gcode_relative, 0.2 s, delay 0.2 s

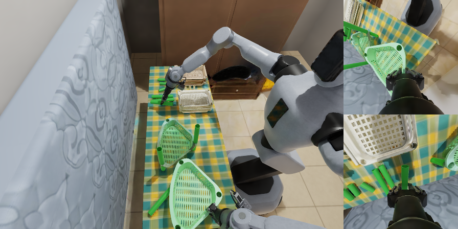R 591 -485 68, 38 3 -93, 32 93 16, 28. L 435 291 169, 19 -30 -93, -52 78 -36, 14. Camera 617 415 1119, -7 -60 -80, -99 12 0

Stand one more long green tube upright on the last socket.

T1 G91 G1 X-1.6 Y16.5 Z14.6 A8.9 B2.6 C-8.7 S0.0
T2 G91 G1 X0.0 Y0.0 Z0.0 A0.0 B0.0 C0.0 S0.0
